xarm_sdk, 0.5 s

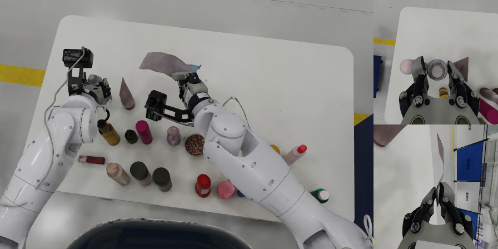R 602 25 224, 78 44 -44, 53 -11 84, 8. L 603 262 156, 74 3 -67, 4 -100 0, 47. Camera 207 -14 1067, 30 2 -95, 6 -100 0
right.set_servo_cartesian([601.7, 25.0, 224.4, 117.6, -18.7, 109.6])
right.set_gripper_position(58)
left.set_servo_cartesian([603.0, 261.5, 156.4, -179.6, -47.6, 2.0])
left.set_gripper_position(347)

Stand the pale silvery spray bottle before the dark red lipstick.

right.set_servo_cartesian([617.2, -85.9, 204.9, 118.8, -20.0, 103.4])
right.set_gripper_position(0)
left.set_servo_cartesian([521.4, 282.5, 166.7, -179.7, -47.4, 2.0])
left.set_gripper_position(29)
